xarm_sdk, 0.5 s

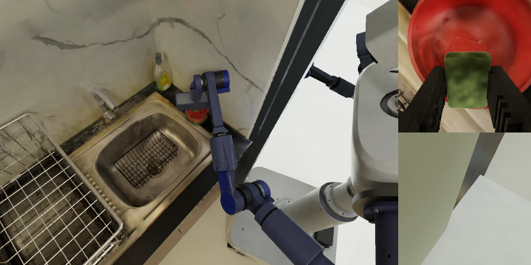R 444 -426 184, 92 0 -39, 11 -96 26, 82. L 563 -85 250, 20 -36 -91, -87 -50 1, 21. Camera 328 415 946, 21 -48 -85, -92 -40 0
right.set_servo_cartesian([444.4, -426.4, 184.2, 145.8, -61.9, 37.7])
right.set_gripper_position(847)
left.set_servo_cartesian([563.1, -85.4, 249.9, 179.6, -24.0, -60.0])
left.set_gripper_position(215)

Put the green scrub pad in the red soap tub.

left.set_servo_cartesian([566.7, -99.9, 223.0, 179.8, -24.2, -59.4])
left.set_gripper_position(166)
